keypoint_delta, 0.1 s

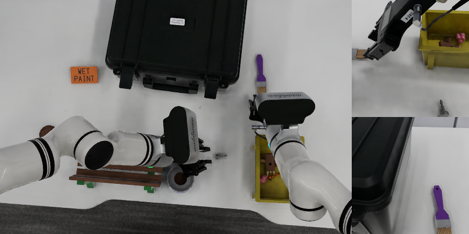R 196 938 261, -2 75 67, 100 -1 4, 39. L 59 937 140, 60 80 7, 11 1 -99, 22. Camera 975, 0 97 23, 100 0 0

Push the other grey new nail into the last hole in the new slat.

R500500500495500499504500500 L507505500501500501500500501
